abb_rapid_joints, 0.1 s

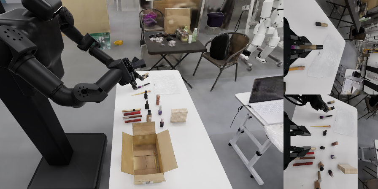R joints -51 -14 64 -88 -114 38 -72, 453 73 205, 35 21 -91, 22 -97 -14, 35. L joints -15 42 -45 -86 75 -3 52, 501 344 81, 70 35 -63, 49 -87 7, 12. Camera 492 -793 860, 0 77 -64, 100 -1 0
T_ROB_R: MoveAbsJ [-50.5,-14.3,64.3,-87.7,-113.5,38.1,-71.7], vmax, fine, tool0;
T_ROB_R: g_MoveTo 35.2;
T_ROB_L: MoveAbsJ [-15.3,42.0,-44.8,-85.6,74.6,-2.9,51.7], vmax, fine, tool0;
T_ROB_L: g_MoveTo 12.4;

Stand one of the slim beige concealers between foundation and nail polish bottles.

T_ROB_R: MoveAbsJ [-50.7,-14.3,64.2,-87.6,-113.4,38.0,-71.7], vmax, fine, tool0;
T_ROB_R: g_MoveTo 36.7;
T_ROB_L: MoveAbsJ [-12.7,40.7,-47.5,-87.6,68.0,-7.8,51.7], vmax, fine, tool0;
T_ROB_L: g_MoveTo 0.0;
